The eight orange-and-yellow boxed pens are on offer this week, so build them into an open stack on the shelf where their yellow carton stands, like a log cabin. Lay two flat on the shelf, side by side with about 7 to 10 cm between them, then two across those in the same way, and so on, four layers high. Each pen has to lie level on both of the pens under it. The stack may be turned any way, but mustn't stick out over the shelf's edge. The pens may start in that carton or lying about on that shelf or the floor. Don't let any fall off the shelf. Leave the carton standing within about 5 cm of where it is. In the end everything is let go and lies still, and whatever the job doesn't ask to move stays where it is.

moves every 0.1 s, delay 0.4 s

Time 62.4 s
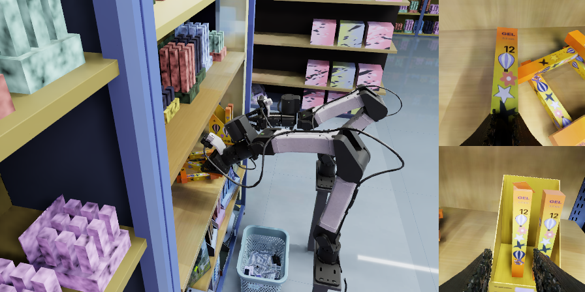C532 R523669571402509517517495598038 L483675489420557515522505597013

R501479501501501508500 L494503515504477499490
R502480501501501508500 L497504508504478498490
R501480501501501508500 L497501505503480498490
R501480501501501508500 L500503500502485500490
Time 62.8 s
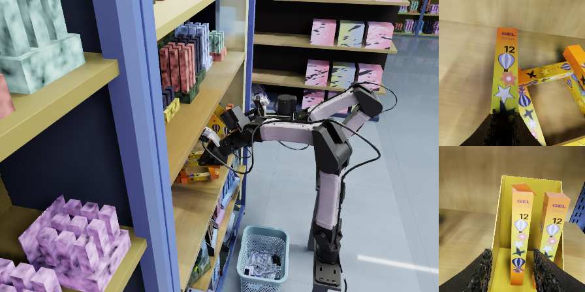C532 R521669572402508518517495598038 L480678501421561499501502600013

R502480501501501508500 L503504497501490502490
R502480501501501508500 L503504496501493503490
R502479501501501508500 L501504498501494504490
R502479501501501508500 L501506499500495504490
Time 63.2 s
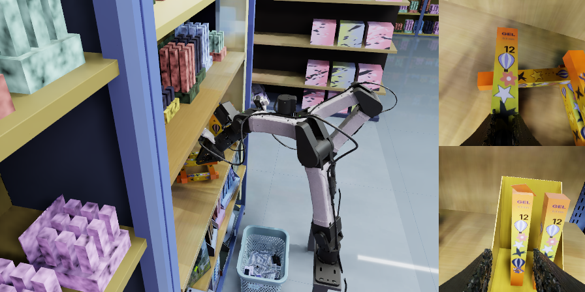C532 R520669572402508518517495598038 L478681505425566489487501599013

R502479501501501508500 L501509499499496503490
R502479501501501508500 L501511499499496503490
R502479501501501508500 L500508500499496504490
R502481501501501507500 L500505500500496504490
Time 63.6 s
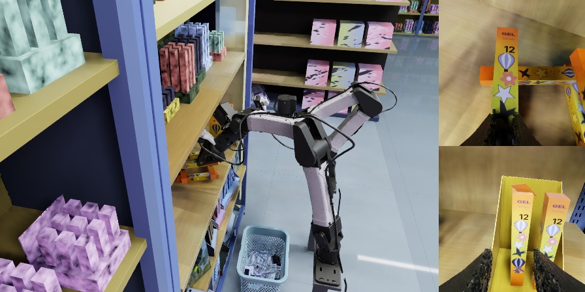C532 R520669572402508518517495598038 L479682504427567487482500598013

R502484501501501506500 L499502501500497505490
R502487501500501504500 L499501501500497505490
R502489501500501504500 L499501501500497505490
R502490501500501503500 L499500501500497505490
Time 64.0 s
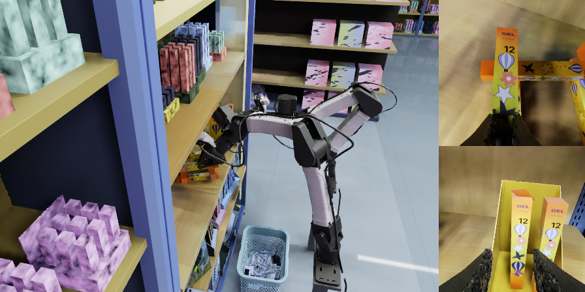C532 R520667572402506518517495598038 L480685504428568486482501598013

R502490501500501503500 L499500501500497505490
R502491501 L499500501500497505490
R502491501500501503500 L498500501500497505490
R502491501500501503500 L499500501500497505490
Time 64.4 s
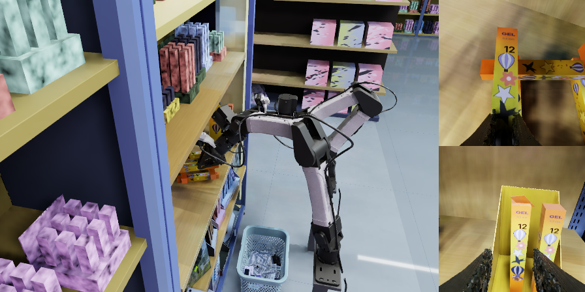C532 R520666572402504518517494598038 L480685504429569486481501598013

R502491501 L498499502501497505490
R502492501 L498498502501498505490
R502492501 L498498502501498505490
R502492501 L498498502501498505490
R502493501 L497496502501498505490
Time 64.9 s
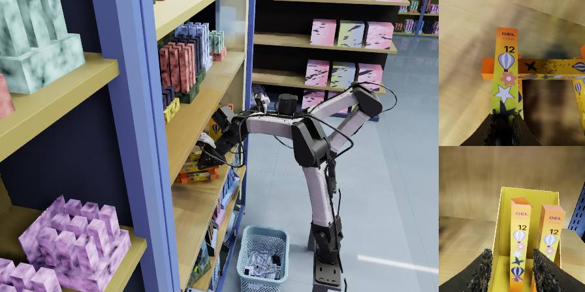C532 R520666572402503518517494598038 L480686503429568485481502598013

R502493501 L497496503501498505490
R502493501 L497496503501498505490
R502494501 L497496503501498505490
R502494501 L497496503501498505490
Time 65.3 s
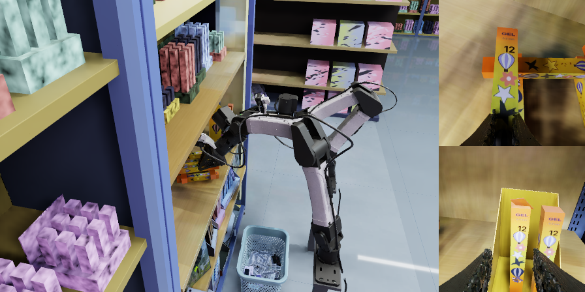C532 R520665572402502518517494598038 L480686503429568485480502598013

R501494501 L497496503501498505490
R501494501 L498497502501498504490
R501494501 L499499501501499503490
R501494501
R501494501
R501494501 L499498500
R501495501 L500498500
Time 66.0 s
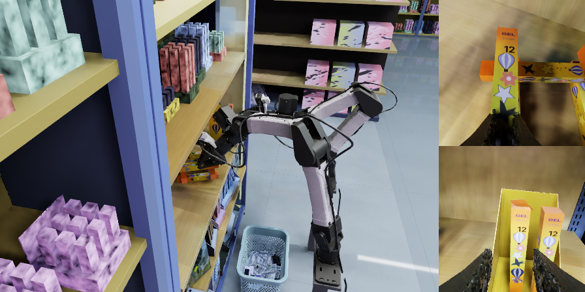C532 R520665572402502518517494598038 L479685504427566484479500598013

R501497500 L500498499
L500498499
L500498499
L500498499
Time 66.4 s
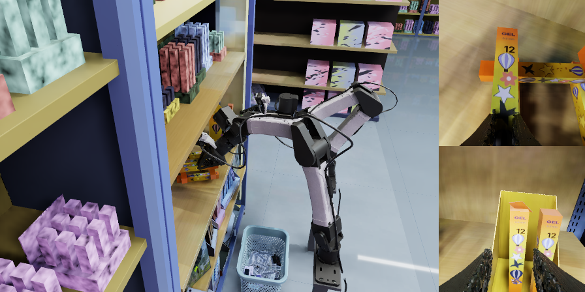C532 R521664572402501518518494598038 L479686504426565484479500598013

hold
R493496502500500501500 L501503499
R487491505500501502500 L501507499
R473493507 L501509499
R463500508 L500506500
R465507507
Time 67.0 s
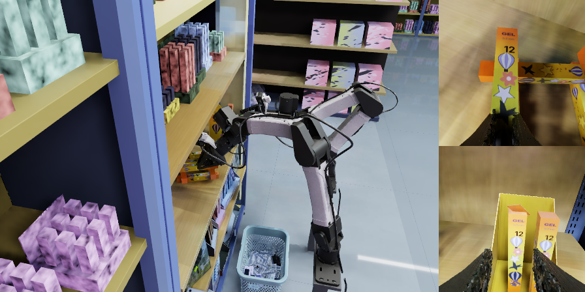C532 R521663573402500519519495598038 L479686504426565484479500598013

R473508506 L499498501
R483505504 L499497500
R487506503 L500497500
R491507501 L500497500500500500540
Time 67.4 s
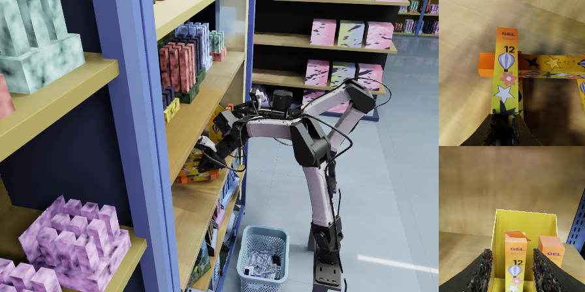C532 R513660574402498519519495598038 L480689504426566484479501598013

R493509501 L500497499500500500540
R495510501499499497500 L500498500500500500530
R495510501499499497500 L500499500500500500505
R496511500499499497470
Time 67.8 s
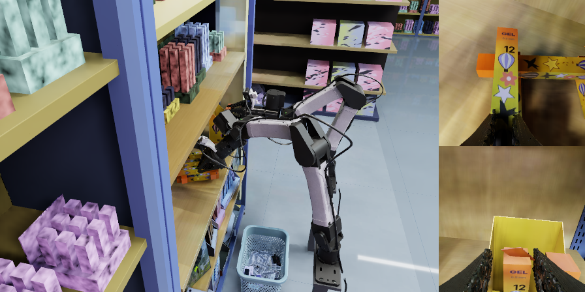C532 R507659575402497519520495598038 L479689504426565484479500598019

R496512500499499496470
R497506500499499496486 L506485499501500501500
R499499499499499495494 L512471499502500502500
R500495499499499495494 L516463498503500503500
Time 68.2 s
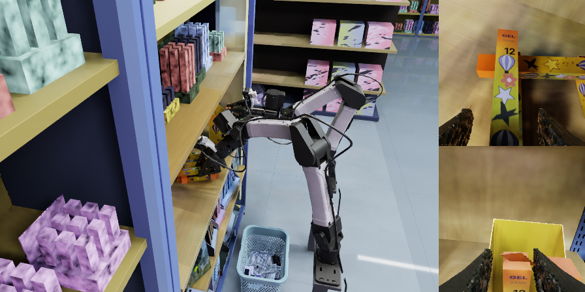C532 R507659575402496520520495598030 L479689504426565484479500598055

R501488498499499495494 L523455498503500503500
R502483498499500495490 L526448498504499503500
R501478497499500493490 L533446498504499503500
R501476497498501491490 L538448496502499502500
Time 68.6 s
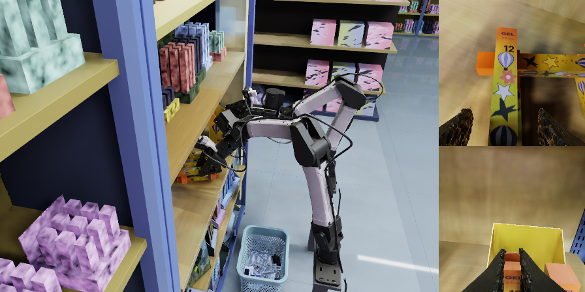C532 R507656576402496519520495598014 L481689505426566484479501598055

R505489497496503485490 L533463495504505506500
R509505494494504479490 L524475496507510510500
R515524491492506473490 L519483494509514514523
R520533489491507470490 L514481502512517517523
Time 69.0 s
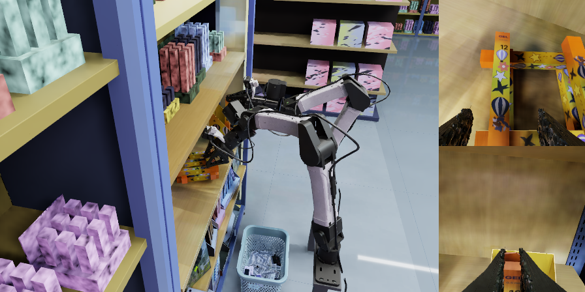C532 R507644576402493520520495598014 L488680507425564486480498598055

R525541486490509468490 L514475511514519520511
R530545483490510467490 L516470516516521522500
R528553480490511466490 L521468517515522523500
R526560479491511466490 L525468517515522523500
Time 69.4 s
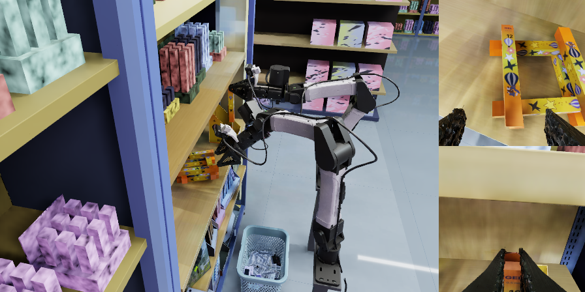C532 R511635573403505524524497597014 L498678504419558495490494599078

R521555487494510471490 L519468517513518519500
R517557485494511471490 L523467516511516519500
R514557481493512470490 L529467514510515521500
R512548482494510474490 L528472510508513517500
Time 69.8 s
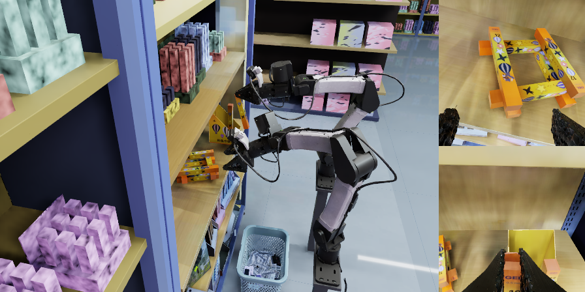C532 R518640564409529528529501596014 L505677505411543515509485599078

R512547484494510476490 L530472509508511518500
R512546485494511476490 L532470510509511519500
R510543482494510478490 L534476510507511517500
R506544477492508477490 L534479511505510518500
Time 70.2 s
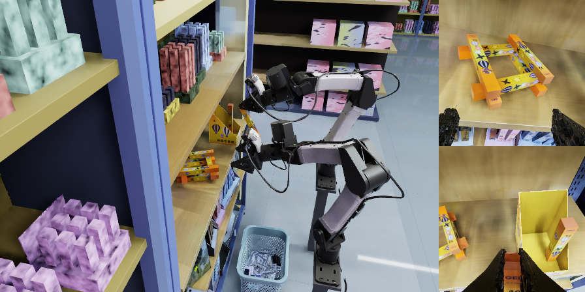C532 R520649557417547530535501594014 L512676508409531529524483595078

R506545476489508477490 L533481514504510518500
R505539479490507479490 L528484512503508516500
R504537478489506480490 L523486512502507516500
R502535478488506480490 L520489514501507517500
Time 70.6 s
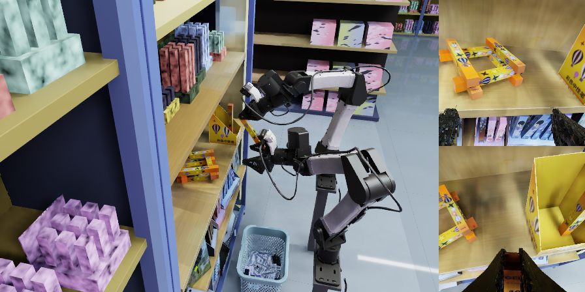C532 R520656549427561530541504591014 L523675512410518540538485591078

R499532480488505481490 L515497517498507518500
R499532482490504482490 L509498519497508519500
R505530489494502484490 L494488519498506518500
R508526494497501486490 L486479520501505517500
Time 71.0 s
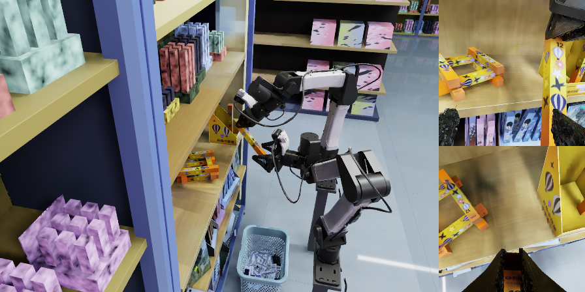C532 R517661543436572527549511587014 L532675517413506549548492587078

R511523498499500488490 L482473520503505515500
R510521499501500489490 L488472518504505511500
R510522500502499489490 L492471518505506508500
R510522501502499489490 L493475517505507506500
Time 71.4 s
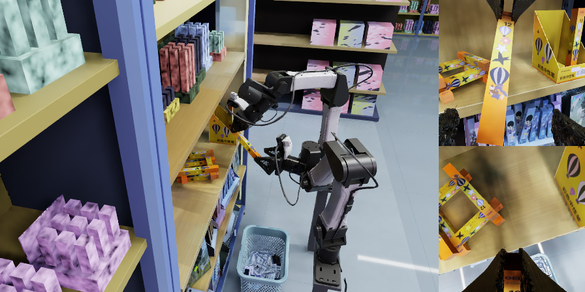C532 R513663537441578521553518583014 L533681522414500552551508585078

R510522501502499489490 L491480517504506505500
R510522501502499488490 L491485517502506504500
R510522501503499489490 L493486516502506504500
R510522501503499489490 L494485515502506503500
